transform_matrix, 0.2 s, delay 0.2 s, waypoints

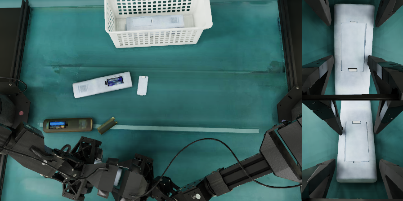R -168 107 19, 25 82 -52, 96 -29 0, 49. L -152 157 29, -5 -28 -96, -97 25 -2, 39. Camera -164 3 809, 26 0 -96, 1 -100 0
right matrix: 0.144 0.958 0.247 -0.168 0.498 -0.286 0.818 0.107 0.855 0.005 -0.519 0.019; gripper: 0.049
left matrix: -0.242 -0.969 -0.050 -0.152 -0.929 0.246 -0.276 0.157 0.279 -0.020 -0.960 0.029; gripper: 0.039

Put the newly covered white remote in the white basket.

right matrix: 0.145 0.959 0.245 -0.168 0.499 -0.285 0.818 0.107 0.854 0.003 -0.520 0.019; gripper: 0.033
left matrix: -0.243 -0.968 -0.059 -0.154 -0.928 0.249 -0.278 0.156 0.284 -0.013 -0.959 0.042; gripper: 0.040
